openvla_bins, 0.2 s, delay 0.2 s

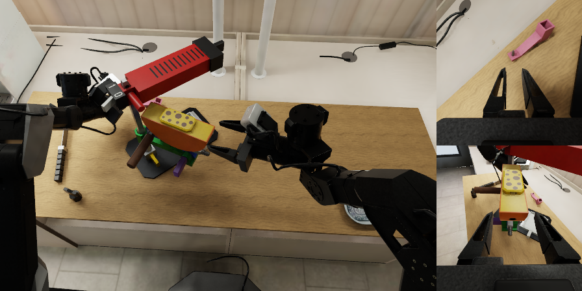R 1 -20 616, -90 -23 37, 39 -80 46, 57. L -289 -129 870, 32 -27 91, 72 69 -5, 21. Camera 774, 0 -53 -85

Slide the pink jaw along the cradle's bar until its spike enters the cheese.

128 128 128 128 128 128 161 129 127 132 128 129 128 57
